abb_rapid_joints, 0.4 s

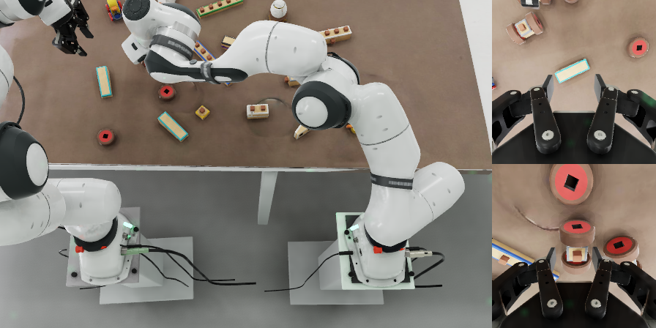R joints 34 53 37 -59 -44 107 -98, 490 219 53, 23 -6 -97, 18 98 -2, 55. L joints -3 -23 5 -129 -9 106 108, 430 414 219, -1 -18 -98, -98 18 -2, 55. Camera -275 -21 1153, 36 0 -93, 1 -100 0
T_ROB_R: MoveAbsJ [34.0,53.3,37.3,-59.4,-44.5,107.3,-98.4], vmax, fine, tool0;
T_ROB_R: g_MoveTo 55.5;
T_ROB_L: MoveAbsJ [-2.7,-22.8,5.0,-129.5,-9.0,105.6,108.4], vmax, fine, tool0;
T_ROB_L: g_MoveTo 54.8;

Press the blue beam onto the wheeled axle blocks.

T_ROB_R: MoveAbsJ [29.2,44.7,41.0,-66.8,-42.1,105.1,-98.1], vmax, fine, tool0;
T_ROB_R: g_MoveTo 56.0;
T_ROB_L: MoveAbsJ [-4.4,-21.1,3.6,-129.7,-8.9,107.9,108.6], vmax, fine, tool0;
T_ROB_L: g_MoveTo 54.4;
